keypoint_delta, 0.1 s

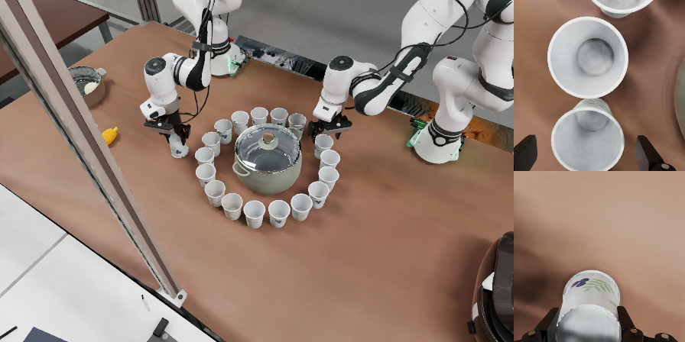R -322 1020 929, 0 100 0, -98 0 21, 56. L 256 990 906, 2 100 3, -98 2 -19, 89. Camera 1090, 0 80 61, 100 1 0

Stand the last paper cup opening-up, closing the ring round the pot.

R501440502460500508538499491 L488417471484493497494506490
